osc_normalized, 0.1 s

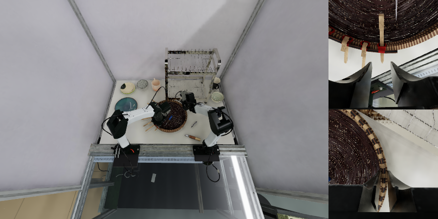R 376 -159 55, 63 27 -73, 44 -90 4, 14. L 179 70 93, 11 -7 -99, -61 -80 -1, 36. Camera -190 -4 979, 50 2 -87, 1 -100 -2

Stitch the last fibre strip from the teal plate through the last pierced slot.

[0.000, 0.000, 0.000, 0.000, 0.000, 0.000, 1.00, -0.011, 0.013, -0.044, 0.013, 0.013, 0.001, 0.20]
